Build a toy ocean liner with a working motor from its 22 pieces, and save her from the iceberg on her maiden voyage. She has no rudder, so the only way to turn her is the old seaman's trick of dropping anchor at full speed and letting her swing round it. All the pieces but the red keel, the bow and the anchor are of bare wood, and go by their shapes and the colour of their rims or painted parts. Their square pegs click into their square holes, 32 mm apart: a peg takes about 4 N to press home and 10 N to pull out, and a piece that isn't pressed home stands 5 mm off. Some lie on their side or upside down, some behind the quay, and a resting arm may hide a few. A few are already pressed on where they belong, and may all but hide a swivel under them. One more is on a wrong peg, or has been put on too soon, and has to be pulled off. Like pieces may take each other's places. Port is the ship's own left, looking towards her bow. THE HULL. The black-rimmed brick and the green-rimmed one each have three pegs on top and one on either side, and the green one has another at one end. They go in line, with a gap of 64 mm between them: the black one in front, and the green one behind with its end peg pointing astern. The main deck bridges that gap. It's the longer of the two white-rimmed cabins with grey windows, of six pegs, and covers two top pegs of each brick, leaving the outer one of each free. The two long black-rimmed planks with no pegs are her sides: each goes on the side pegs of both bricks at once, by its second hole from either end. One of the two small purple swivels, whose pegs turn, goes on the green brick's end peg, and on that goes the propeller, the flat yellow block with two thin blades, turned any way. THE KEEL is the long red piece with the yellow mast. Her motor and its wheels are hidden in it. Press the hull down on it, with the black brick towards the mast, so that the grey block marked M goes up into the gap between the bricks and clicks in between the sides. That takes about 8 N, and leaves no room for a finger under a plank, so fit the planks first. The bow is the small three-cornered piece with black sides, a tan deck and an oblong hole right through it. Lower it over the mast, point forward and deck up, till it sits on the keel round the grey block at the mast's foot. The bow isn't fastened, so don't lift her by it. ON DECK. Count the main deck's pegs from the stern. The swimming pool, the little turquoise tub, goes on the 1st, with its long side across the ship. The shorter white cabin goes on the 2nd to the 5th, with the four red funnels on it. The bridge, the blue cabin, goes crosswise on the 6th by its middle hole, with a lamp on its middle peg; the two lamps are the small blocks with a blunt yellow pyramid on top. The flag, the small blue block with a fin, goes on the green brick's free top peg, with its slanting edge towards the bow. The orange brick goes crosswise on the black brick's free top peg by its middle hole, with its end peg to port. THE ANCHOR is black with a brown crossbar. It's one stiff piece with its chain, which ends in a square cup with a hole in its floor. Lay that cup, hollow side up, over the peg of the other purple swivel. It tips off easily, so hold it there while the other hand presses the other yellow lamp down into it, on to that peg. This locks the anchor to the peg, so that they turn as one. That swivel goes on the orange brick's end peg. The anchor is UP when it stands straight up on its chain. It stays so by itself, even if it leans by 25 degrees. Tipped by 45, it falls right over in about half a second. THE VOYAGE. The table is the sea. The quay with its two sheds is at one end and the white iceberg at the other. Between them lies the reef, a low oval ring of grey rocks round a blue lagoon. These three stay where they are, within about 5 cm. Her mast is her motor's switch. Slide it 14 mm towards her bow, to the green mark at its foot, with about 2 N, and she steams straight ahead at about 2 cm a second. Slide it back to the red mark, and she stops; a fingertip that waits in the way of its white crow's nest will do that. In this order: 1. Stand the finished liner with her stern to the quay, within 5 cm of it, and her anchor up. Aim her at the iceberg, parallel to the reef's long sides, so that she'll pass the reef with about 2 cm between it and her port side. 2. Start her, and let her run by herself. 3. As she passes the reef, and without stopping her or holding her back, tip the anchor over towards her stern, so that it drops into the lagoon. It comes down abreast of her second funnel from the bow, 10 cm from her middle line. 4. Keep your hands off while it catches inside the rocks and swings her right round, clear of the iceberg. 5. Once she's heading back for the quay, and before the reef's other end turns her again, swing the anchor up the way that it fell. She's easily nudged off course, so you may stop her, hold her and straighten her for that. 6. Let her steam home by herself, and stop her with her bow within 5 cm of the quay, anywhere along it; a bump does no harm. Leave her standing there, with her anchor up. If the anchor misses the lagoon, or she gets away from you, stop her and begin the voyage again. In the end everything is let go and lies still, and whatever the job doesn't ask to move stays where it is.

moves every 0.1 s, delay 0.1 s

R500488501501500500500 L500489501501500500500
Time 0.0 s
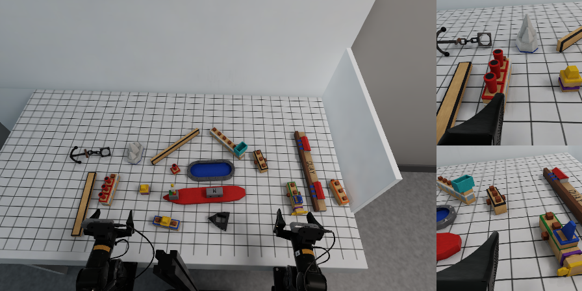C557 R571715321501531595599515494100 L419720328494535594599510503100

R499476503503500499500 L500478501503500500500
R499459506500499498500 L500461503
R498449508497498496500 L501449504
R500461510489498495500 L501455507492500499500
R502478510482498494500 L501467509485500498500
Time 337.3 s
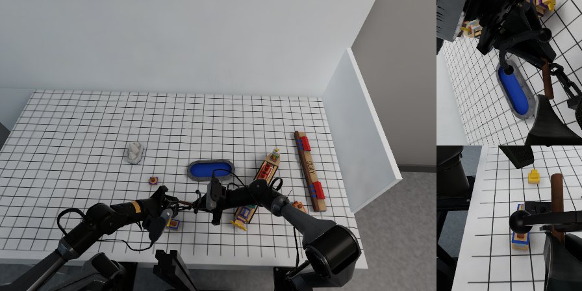C557 R488709325414551499504510599008 L475699322565565539460573445029

L500495497
L501496498
L501496498
L501496498
L501497499
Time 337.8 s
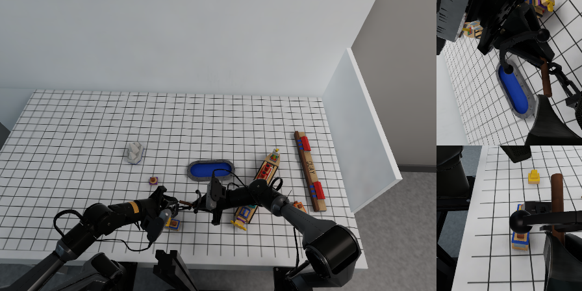C557 R488709325414551499504510599008 L475698322565565539460573444029

L501497499
L501497499
L501498499
L501498499
L501498499
L501498499
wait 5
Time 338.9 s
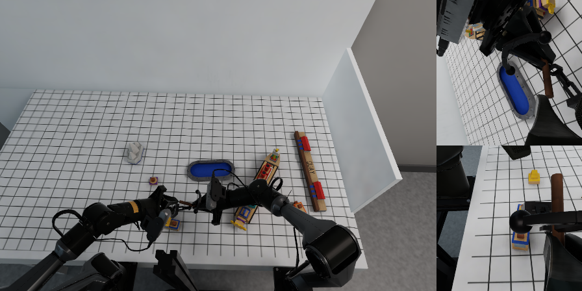C557 R488709325414551499504510599008 L475697321566565538460573444029

hold
hold
L497495503497497500527
L495489505495494500527
L491492509492488499514
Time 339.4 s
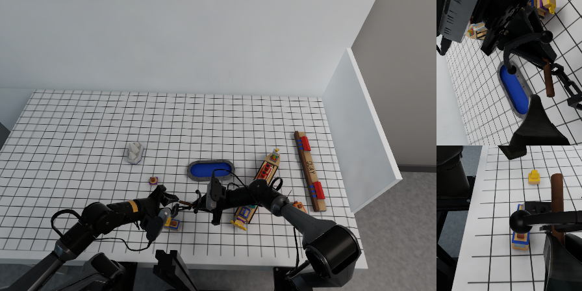C557 R488709325414551499504510599008 L474695322566565539462572443055

L486499513489484499500
L482509515487480500500
L480513515487480500500
L479515515487479500500
L479515515487479499500
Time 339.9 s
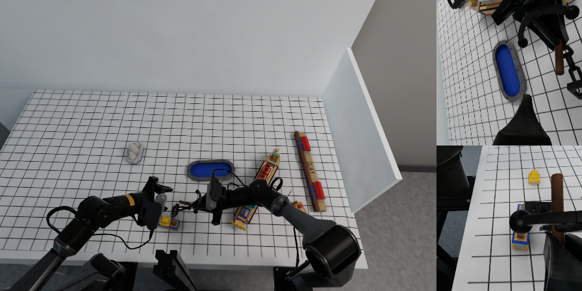C557 R488709325414551499504510599008 L468696327557570543480562424056

L479516514487479499500
L478517513488479499500
L478518512488478499500
L477519511488478499500
L476522509488478499500
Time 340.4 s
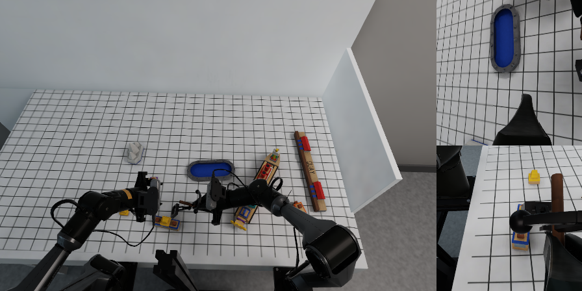C557 R488709325414551499504510599008 L461700333546576547507549413056

L475524507488478499500
L475525506488478499500
L475524505488478499500
L475524504488478499500
L475524503488478499500
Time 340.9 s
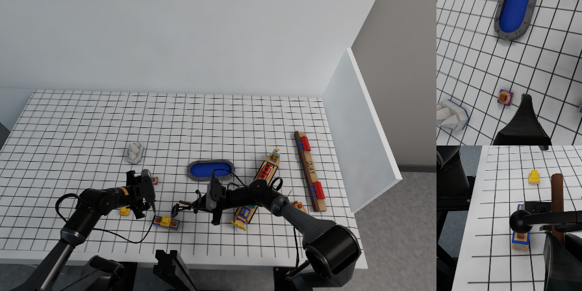C557 R488709325414551499504510599008 L452707337534581547535536414056

L474524501489478499500
L474524500489478499500
L474525499489478499500
L474524498490478499500
L474524497490478499500
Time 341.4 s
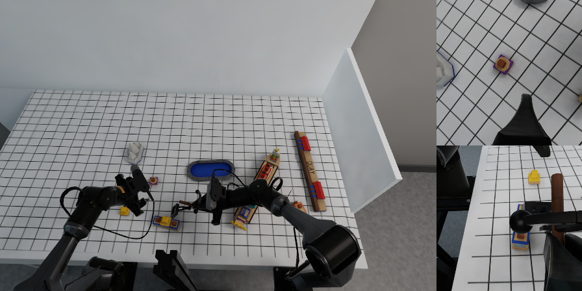C557 R488709325414551499504510599008 L442715339523587544562522425056

L474524496490477499500
L475523496490477499500
L475523495491477499500
L475523494491477499500
L475523493492478499500
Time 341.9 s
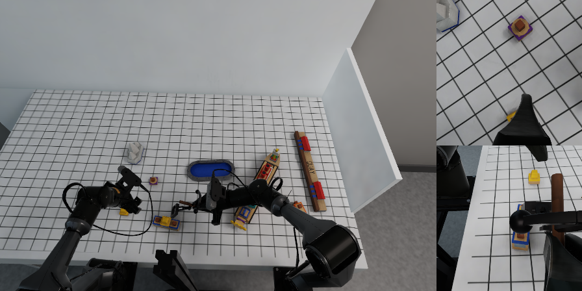C557 R488709325414551499504510599008 L433722338512591538584511446056

L475523493492478499500
L475523492493478499500
L477522493494478499500
L480520493495481500500
L484517494496485500500
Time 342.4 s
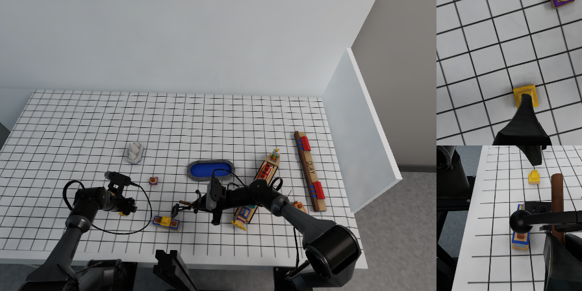C557 R488709325414551499504510599008 L424729335505595531596504474056

L486515495496488501500
L488513496497491501500
L490512496497492501500
L491511497498493501500
L492512497498495501500
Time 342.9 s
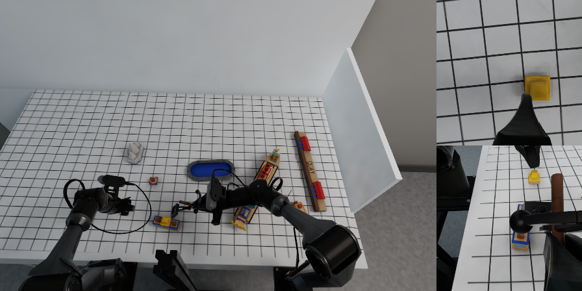C557 R488709325414551499504510599008 L420733334502596528599502488056

L493513498499496501500
L493512498499496502500
L495509498499498502500
L496507499
L497506499
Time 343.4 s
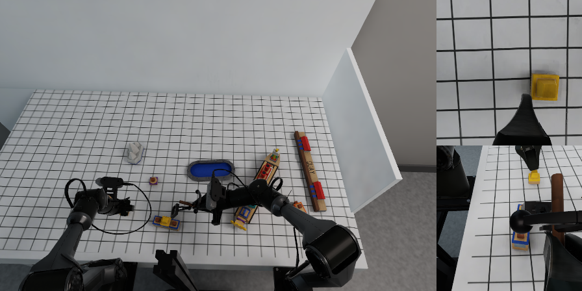C557 R488709325414551499504510599008 L419735334500596527600502493056

L497505499
L497505498
L497505498
L497505498
L497504498
L497504498
L498504499
L498503499
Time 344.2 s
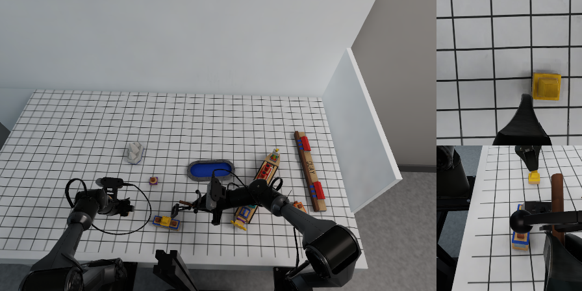C557 R488709325414551499504510599008 L419736334500596526600502492056

L498503499
L498503499
L498503499
L498503499
L498503499
L499502499
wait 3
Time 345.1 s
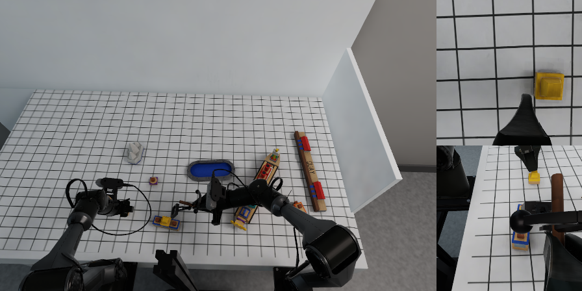C557 R488709325414551499504510599008 L418736333499596526600503492056

hold
R498499502496503500493 L500509502
R496498505492505500493 L501518504
R493498509486508501493 L501523506
R491499513481511501493 L501522507
R490502514478512500493 L501517507
R489502515477513500493 L501514506
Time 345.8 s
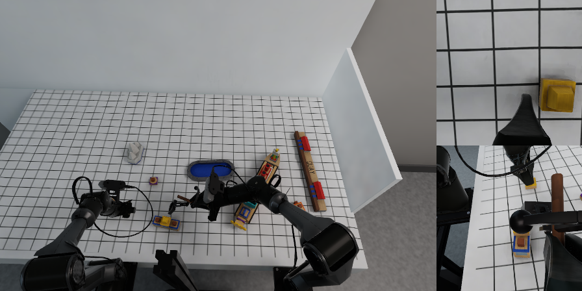C557 R486707329413549499514526596008 L418744335498597526600503493056

R489502515476513500493 L502508504
R490503515476513500493 L502504502
R490504514476513500493 L502501501500500499463
R490505514477512499493 L502501500500500499463
R490505514477512499493 L501500500500500499478
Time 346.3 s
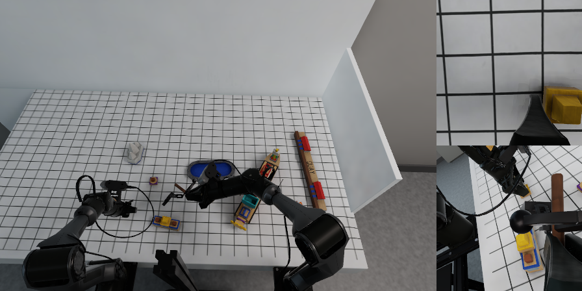C557 R482707335412547500529553579008 L418747336498597526600504493031

R490505515476512499493 L501500501500500500490
R491506514476512500493 L502491501500500500490
R491506514476512500493 L502481500500500500490
R491506514477512499493 L503471503
R490506514477512499493 L504465505
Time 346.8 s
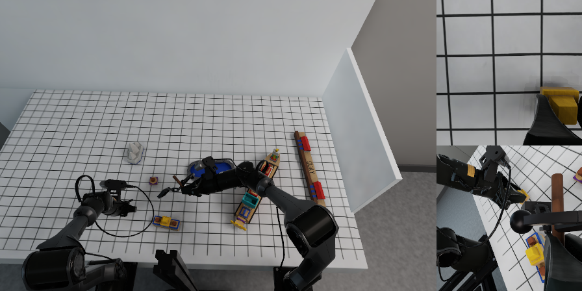C557 R478707340412547500540575554008 L418743336498596526600503494031

R491506513478511499493 L508464513499499499490
R493507512480510499493 L512464520
R494507510483509499493 L514466523499498499490
R494507509484508499493 L518472525499497499490
R494507509484508499493 L522477526499495500490
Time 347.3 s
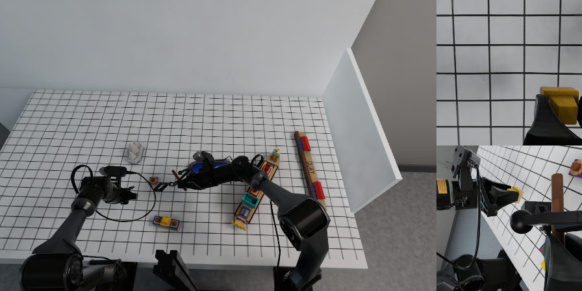C557 R475708344411546501545585527008 L423730344499596526600502496030

R494508509484508499493 L524479527499495500490
R494508510484508499493 L527486527499494500490
R494508510484508499493 L530493527499494500490
R495508509485508499493 L529497525500494500490
R494509510482509499493 L528504522500495500490
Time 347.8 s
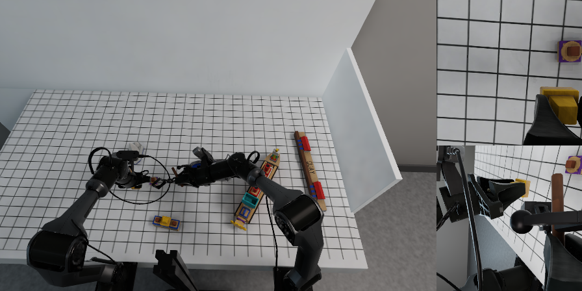C557 R472708348411546502546589504008 L434726356497597526600502504030

R493509512480510499493 L528510520501495500490
R492510513477511499493 L522513514501497500490
R492510512477511499492 L516512511
R489505511477511500493 L514506508
R487503510477511501493 L513501505502500498490
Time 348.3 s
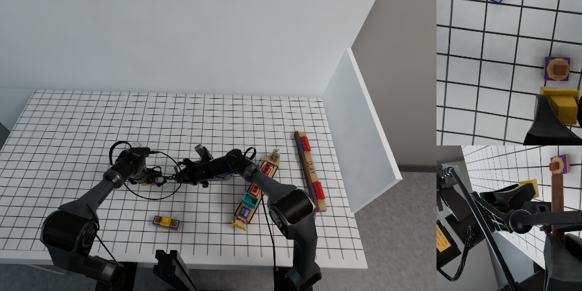C557 R471713353413549502546584472008 L438731361492597525599506509030

R486501509477511501493 L512499503502501497490
R486502508476511501493 L511498502501501497490
R487505508476510501493 L509498502
R487506509476511501493 L511498501
R487507510477512501493 L513497501501502497490
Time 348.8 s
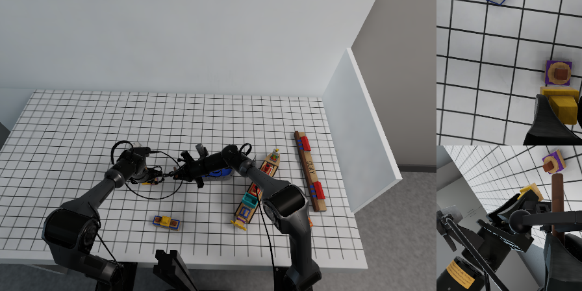C557 R468714356413548499540571442008 L438732361491597525599506510030

R487508512477513500493 L515496501502502497490
R486509514477513500493 L516496500502503497490
R486509515476513500493 L517496500501503497490
R486511516477514500493 L519496500501503496490
R486513517477515499493 L521496499501503495490
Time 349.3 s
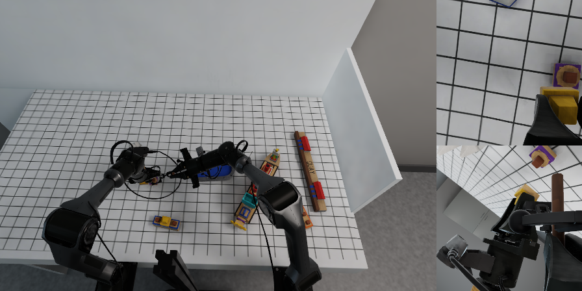C557 R465715357412548494532548418008 L435733362489596525599509511030

R486515519477516498493 L523494499501503494490
R485517520476517498493 L524494499502503494490
R485521520476517498493 L526493499502504494490
R486523519478517497492 L527493499502504494490
R487523517483515497492 L529491500503504493490
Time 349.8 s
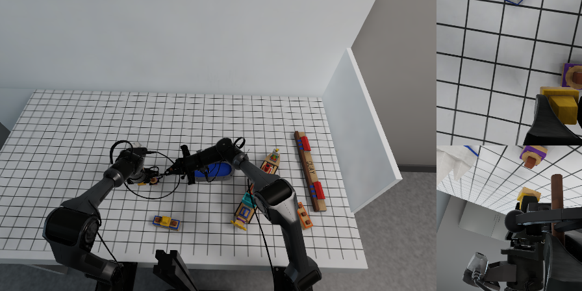C557 R463716360412547491522522405009 L433734361487596523599510512030

R487524516485514497492 L530490501503505493490
R487525514487513498492 L530489502503505493490
R487525513488512498492 L530489503504505493490
R487527511489510498492 L530489504504505493490
R488527508491509497492 L530488505505505493490
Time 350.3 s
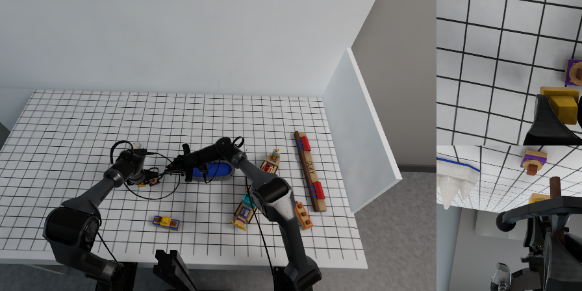C557 R462718364412546493512508401009 L433735360487597522599511512030

R488525504493507497492 L530488505505505493490
R489523500495505497492 L529488506505504493490
R489521497496502498492 L528487507505504492490
R489520495496501498492 L528487508506504492490
R489520495496501498492 L527487508506504492490
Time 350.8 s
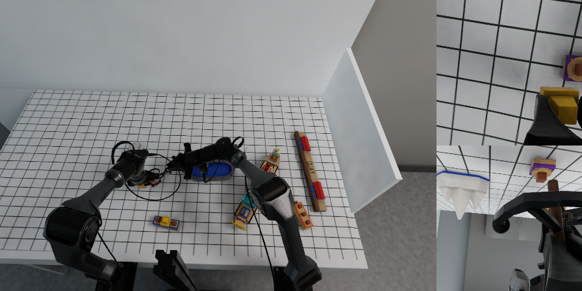C557 R462719367412547496507505400009 L434735359487597521599511511030

R489519494496501498492 L526487508506503493490
R489519493497501498492 L526486509506503493490
R489519493497501498492 L526486509506503493490
R489519493497501498492 L526486509506504493490
R489519493496501498492 L526486509506504493490
R489519493496501498492 L526486509506503493490
R489519493497501498492 L526486509506503493490
R489519493497501498492 L526486509506503493490
R489519493497501498492 L526486509506503493490
R500500500500500500492 L500500500500500500490
hold
R499502500 L503499501
R499502500 L503498501
R504503501 L499496500
R508503501 L496495499
R509503500 L496495499
R510503500 L495493498
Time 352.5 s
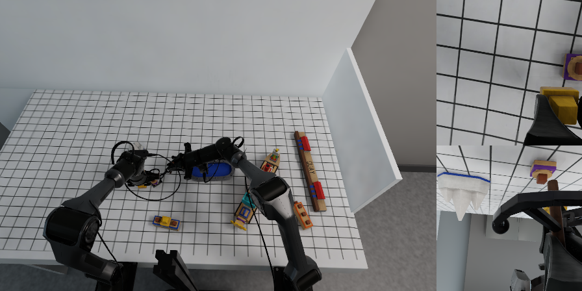C557 R463720367412547496507504400009 L433735359487597520599511511030

R511502502 L495492498
R511501502 L494492497
R509500502 L494492496
R506500501 L494493495
R503499501 L495493495
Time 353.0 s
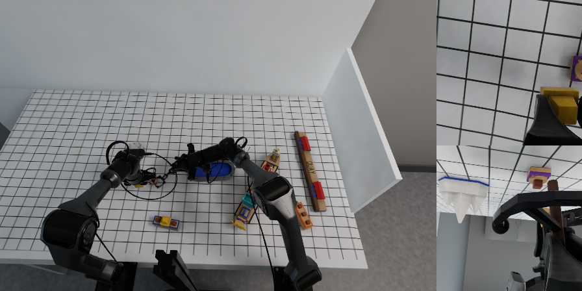C557 R465721367412548496507505400009 L431733359487597522599510511030

R502500501 L497495495
R502500501 L499496495
R502500501 L500497495
R502500501 L501497495
R502500502 L501496496
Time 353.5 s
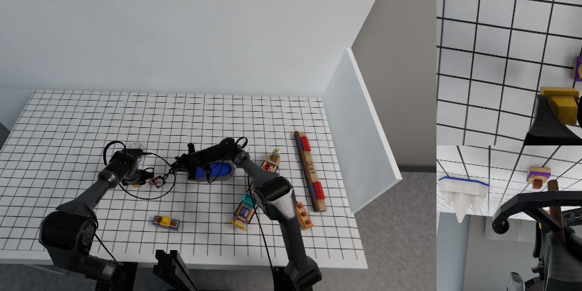C557 R466720367412548496507505400009 L430733359488597522599510510030

R502500502 L501496496
R502500501 L501496496
L501496496
L501496496
L501497497
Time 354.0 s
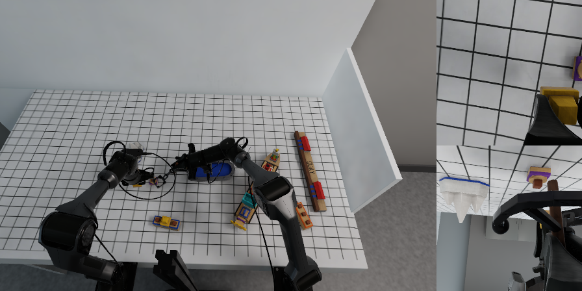C557 R466720367412547496507504400009 L430732359488597522599510510030

L501497497
L500498498
L500498498
L500498499
L500498499
L500498499
L500498499
L501498499
hold
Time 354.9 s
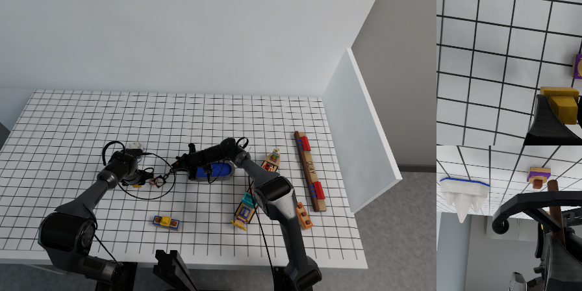C557 R466720367412547496506504400009 L430732358488597521599510510030

hold
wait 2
R510504502500501499492
R521508503
R527514500500504497492
R527518495500507495492
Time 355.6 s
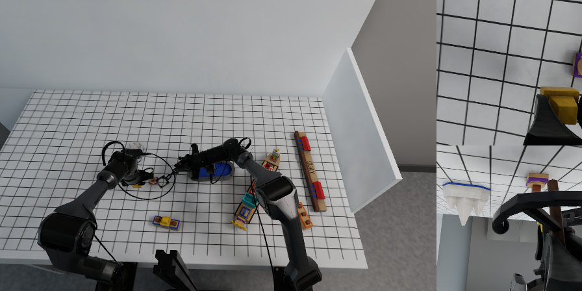C557 R471723367412548498505503400009 L430732358488597521599510511030

R515518490500509493492
R504517490500511492492
R496513492501512491492
R491510491501512491492
R491507495500512492492
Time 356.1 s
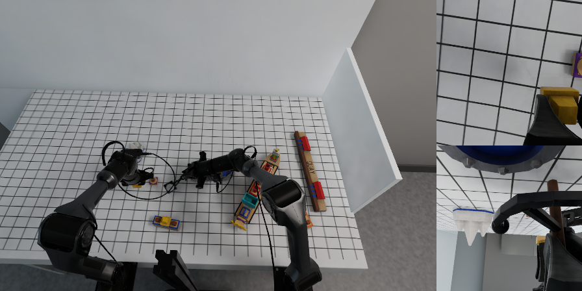C557 R475728362419557509492504400009 L430732358488597521599510511030

R493504498500513492492
R495501503500514493492
R497499507501515493492
R498497511502515494492
R499496514502515495492
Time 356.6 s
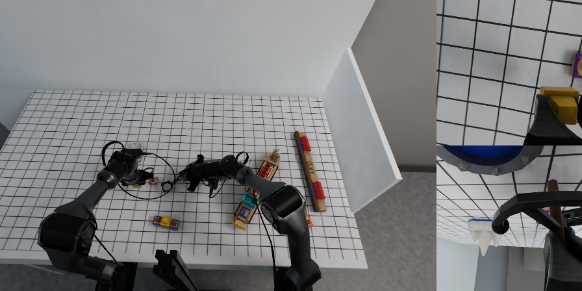C557 R472727363427564523474506403009 L430732358488597521599510511030

R497495516501515497492
R495493517501515498492
R488493516500515500492
R483494514499515502492
R475498507497514504492
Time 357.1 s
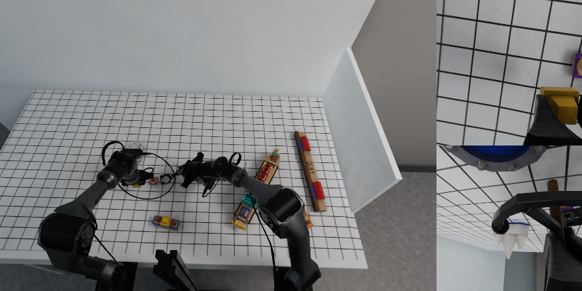C557 R469725367433565536457505410009 L430732358488597521599510511030

R470505501495512504492
R472509497495509503492
R477509496496506502492
R486507499499504501492 L497492498500504500490
R493505502 L493484497499507501490
